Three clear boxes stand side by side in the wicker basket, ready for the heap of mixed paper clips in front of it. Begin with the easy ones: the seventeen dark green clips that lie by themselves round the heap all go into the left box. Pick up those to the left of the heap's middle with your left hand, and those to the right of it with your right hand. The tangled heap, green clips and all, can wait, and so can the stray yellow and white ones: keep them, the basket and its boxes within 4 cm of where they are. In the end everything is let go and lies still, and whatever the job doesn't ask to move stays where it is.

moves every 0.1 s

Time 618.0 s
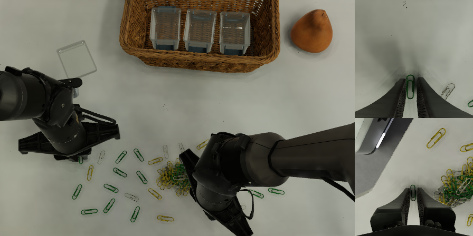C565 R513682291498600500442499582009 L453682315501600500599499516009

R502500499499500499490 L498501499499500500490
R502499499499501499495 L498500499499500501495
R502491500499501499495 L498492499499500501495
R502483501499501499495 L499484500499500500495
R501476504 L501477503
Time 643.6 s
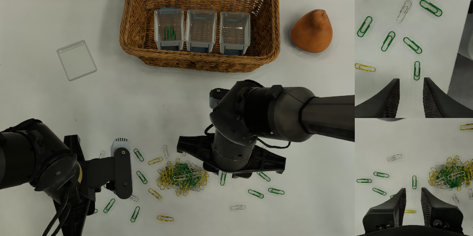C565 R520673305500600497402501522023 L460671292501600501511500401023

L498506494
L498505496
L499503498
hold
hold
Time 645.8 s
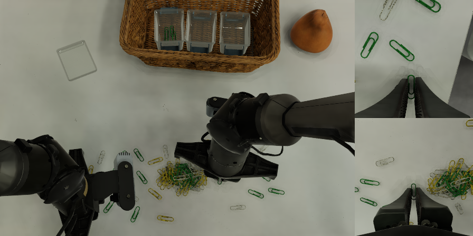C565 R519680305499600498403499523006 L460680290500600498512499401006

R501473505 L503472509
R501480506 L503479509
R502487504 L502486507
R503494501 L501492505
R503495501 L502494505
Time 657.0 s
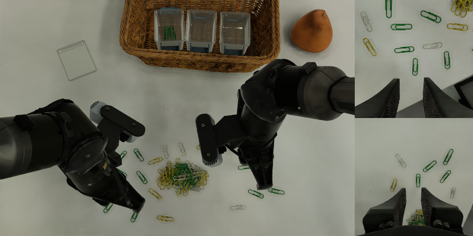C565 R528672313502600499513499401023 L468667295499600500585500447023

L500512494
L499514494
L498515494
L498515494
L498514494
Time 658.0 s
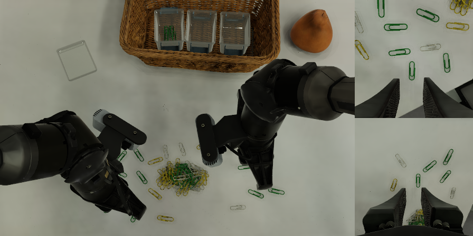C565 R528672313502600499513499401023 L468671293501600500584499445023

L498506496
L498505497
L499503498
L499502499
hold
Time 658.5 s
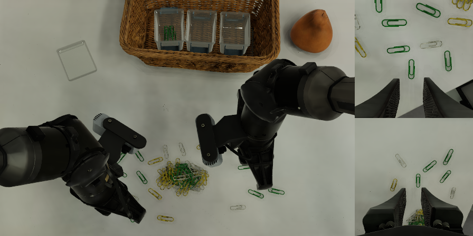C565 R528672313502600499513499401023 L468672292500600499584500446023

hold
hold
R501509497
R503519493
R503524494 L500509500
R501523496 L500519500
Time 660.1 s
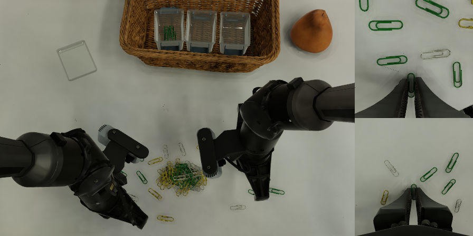C565 R529682311501600499512499401006 L468682292500600499584500446007

R500491500500498499495 L499490502500500500495
R499483501500499500495 L500482502500500500495
R498476504 L501475505
R495471508 L503471509
R494477509 L503478509
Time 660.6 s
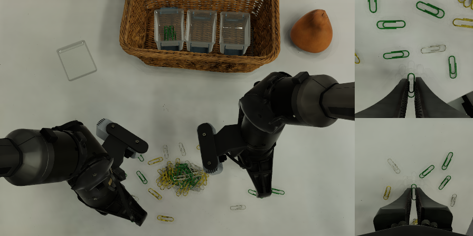C565 R529677311503600498512498401006 L468677293499600499584500445007

R496485506 L502486506
R497490504 L501492504
R497492504 L502493504
R497492504 L502493504
R497492504 L502493504
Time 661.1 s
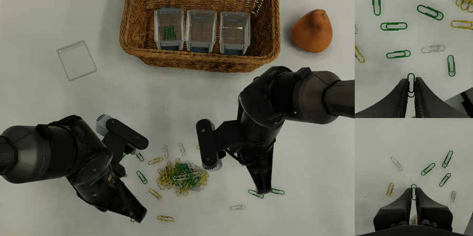C565 R528675312503600498512498401006 L468675293499600499583500445007

R498494503 L502495504
R498496502 L502497502
R499498501
hold
hold
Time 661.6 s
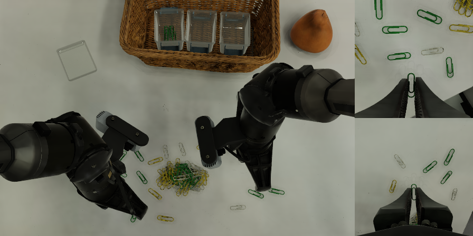C565 R528674312502600499513499401006 L469674294500600500584500445007

hold
L502495512502498500495
L503490523504495500495
L504485534505493500495
L504484539506491501495
L503484539506491501495
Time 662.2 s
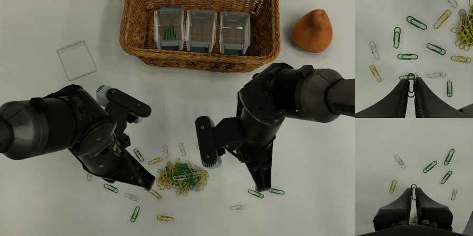C565 R528674312502600499513499401006 L472668305502600506588501452007

L502487539506491501495
L501489539505491502495
L502490539505491502495
L502490539505491501495
L503491540505491501495
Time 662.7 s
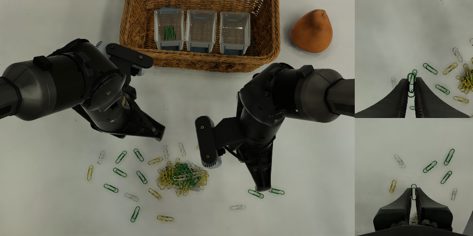C565 R528674312502600499513499401006 L474661322502599515593504463007

L503492539505491501495
L504492540505490501495
L504493541506490500495
L505494540506491500495
L507495540506491500495
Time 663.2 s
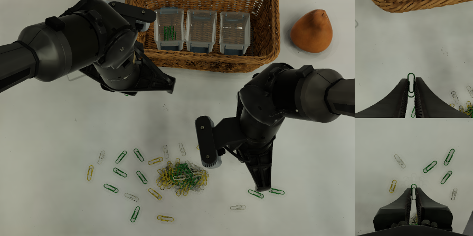C565 R528674312502600499513499401006 L477656337501597522597505475007

L509496541506491500495
L510497540505491500495
L512498540505491499495
L513499539505490499495
L514500538506490499495
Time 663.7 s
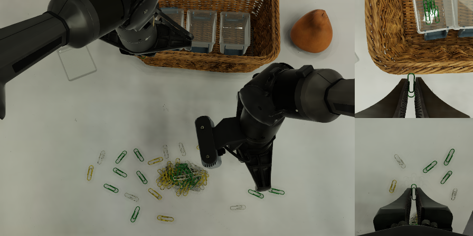C565 R528674312502600499513499401006 L484653355501595531599503488007

L516502537504491499495
L518503536503491499495
L518508535501491499495
L518512534500491499495
L511525528500493499495
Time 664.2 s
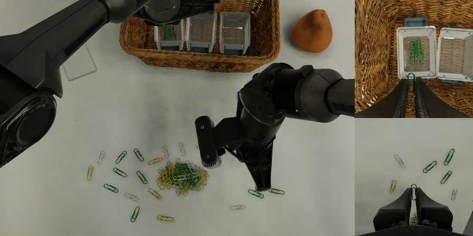C565 R528674312502600499513499401006 L492654370500593536600501499007

L505536521499495500495
L500542517499497500495
L499543516
L499535514
L501528513
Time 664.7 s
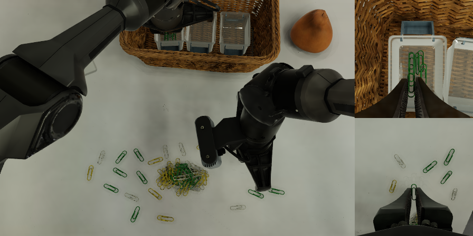C565 R528674312502600499513499401006 L492668376497594533600502502007

R499494510502506500495 L502516509
R498488520504513501495 L502507506
R496483528505520502495 L502491499501500499514
R497481532505522502495 L503479494501500499511
R498482533505522502495 L502468489501500499507
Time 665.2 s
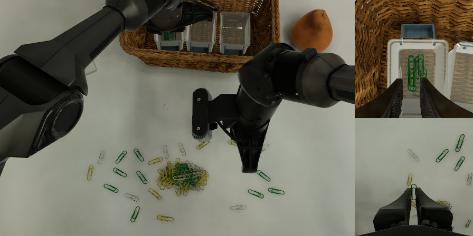C565 R525668321499600504492504400007 L492667376498594534600501503017

R499482532505522502495 L501461485
R500484532505523502495 L494466481499496499500
R500485533504523502495 L487473477497492497500
R499487533504523502495 L476486476495488496500
R499489533504522502495 L468495477495486495500
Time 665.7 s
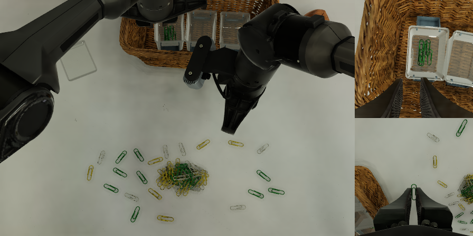C565 R524660333496599512464510407007 L489654369498595533600499508017

R499490533503522503495 L463501480495484495507
R498491533503522503495 L462503482496484494507
R497492534503523504495 L463503481496484494500
R496493534503523504495 L465504479497484494500
R494494534504522505495 L469505475497484495500
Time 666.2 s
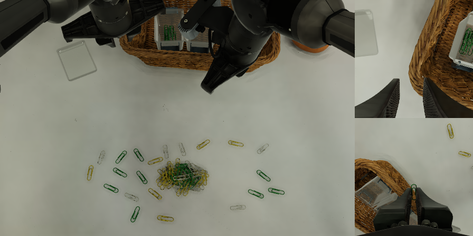C565 R521654347495598519434511425007 L471654359498597524595494532023

R493496534504522505495 L473506471496484495500
R489497533503522505495 L479507467496483495500
R486498532503522505495 L484507464496483495500
R482500529503522506495 L491508461496483496500
R480501527503522506495 L496509460496483496500
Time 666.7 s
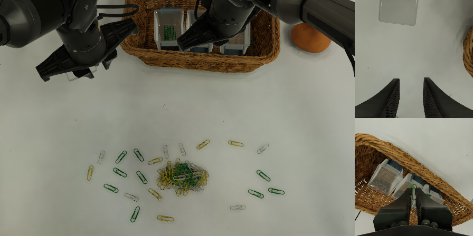C565 R515652360493596526414507450007 L463656344498599516585493553023

R475502524503522507495 L501509459496483496500
R472503521503521507495 L506510458496484496500
R470505519502521507495 L508510457496484497500
R469506517500521507495 L509511457496484497500
R472516518499520506495 L508512457496483497500
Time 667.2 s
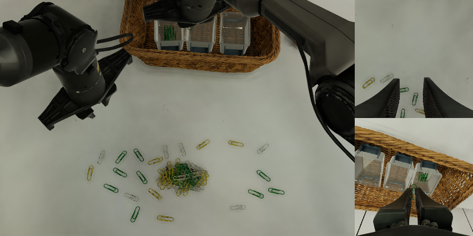C565 R503652369491594532402498478007 L464659326498600510570494571023

R475525518498519506495 L508513456496483497500
R482527515498515504495 L507511464496486498500
R489534514499510502495 L506511467496487499500
R493539514499505500495 L505511468497487499500
R496536513 L504510471497489499500
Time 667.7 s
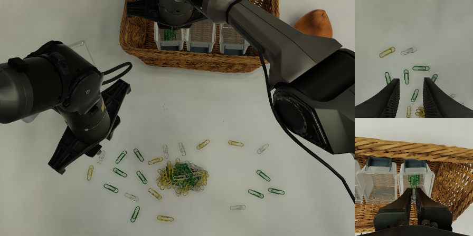C565 R496664374491595530400492495007 L466662312499600504556497583023

R498531512 L504510475498490499500
R499525511 L503510478498491499500
R499514509 L503511480498492499500
R501506507 L502511480498493500500
R502491501502500500514 L502512483498494500500
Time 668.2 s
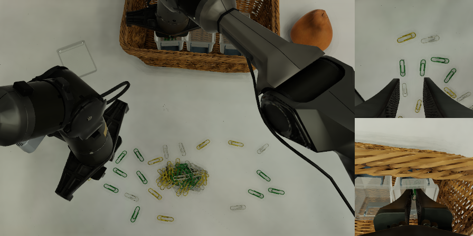C565 R495671376492595529400493495008 L468665304499600501546500589023

R503479497502500500511 L502512485498495500500
R507468491502499499507 L501514488499497500500
R510460488502498499500 L500516490
R510464487501497498500 L500516492
R519474486499492496500 L499516494
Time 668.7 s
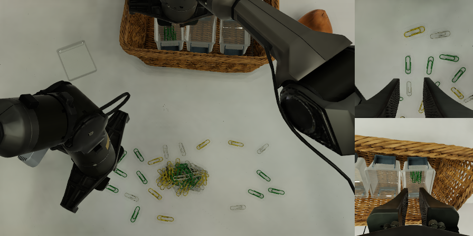C565 R498659373491595531400493495016 L469668301500600501543499590023

R529482484498488494500 L499517495
R531490485497487493500 L498516495
R536494487497487494507 L498513495
R538497488498486494507 L497510495
R537499487498485495500 L497508494
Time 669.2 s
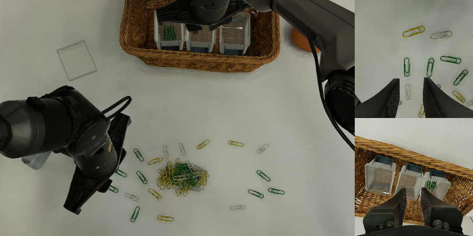C565 R512653365495597523403501476022 L469671301501600501543499590023

R536500484498484495500 L497508494
R535500481498484495500 L497507494
R532501481498485495500 L497507495
R526502475498484496500 L498506496
R521504469497483496500 L499504498
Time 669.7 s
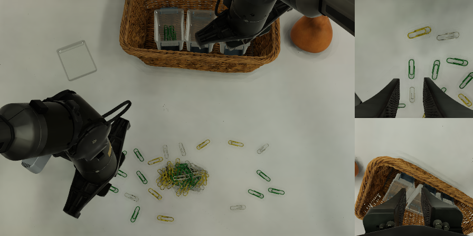C565 R526652356497598517411505455022 L468672300500600500543500590023

R517505467497484496500 L499502499
R511506465497484496500
R507507462497484497500
R503508462497485497500
R499510460497484497500
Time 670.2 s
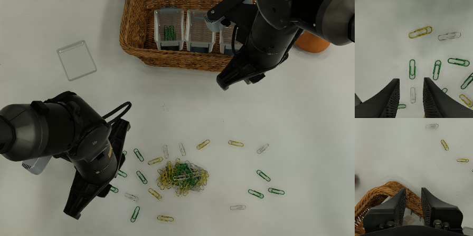C565 R531654340499599510423506437022 L468673300500600500543500590023

R497511460497483497500
R496511461497484498500
R496512460497484498500
R496512460497483498500
R497513461497484498500
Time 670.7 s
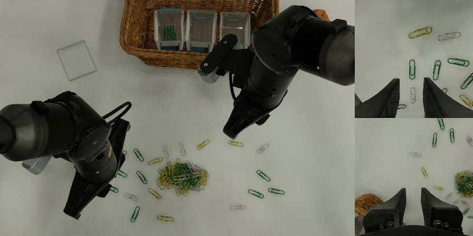C565 R530658324501600504439504421022 L468673300499600500543500590023

R498514462496484499500
R498515463496485499500
R498512475498489499500
R498513478498490500500
R498513481499491500500
